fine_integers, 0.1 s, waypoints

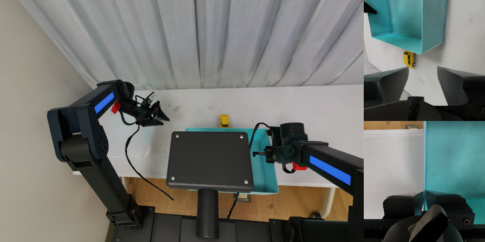R 264 -226 78, 29 11 -95, -2 99 10, 2. L 349 186 178, 1 -71 -71, -3 71 -71, 41. Camera 1 -1 778, 50 16 -85, 10 -99 -13
26437,-22558,7767,-77,28452,1537,235,34858,18552,17797,456,-28980,12001,4098

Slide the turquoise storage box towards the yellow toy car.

26437,-22558,7967,-8,28387,1399,3790,34790,18603,17788,464,-28987,12074,4028
